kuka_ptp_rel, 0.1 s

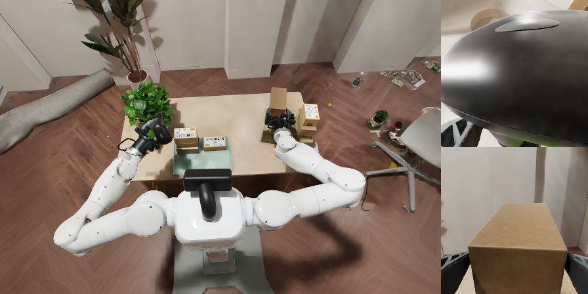R joints 2 -13 -29 -110 86 -19 -36, 564 -326 277, 99 -1 -16, -2 -100 -2, 81. L joints 137 -22 -116 -118 -1 -22 10, 442 257 345, 84 -54 10, -18 -45 -87, 49. Camera -199 -46 1256, 49 1 -87, 0 -100 -2

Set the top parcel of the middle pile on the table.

R: PTP_REL {A1 0.02, A2 -0.39, A3 0.01, A4 0.03, A5 -0.12, A6 0.08, A7 -0.93}
R: GRIP(82.0)
L: GRIP(4.6)
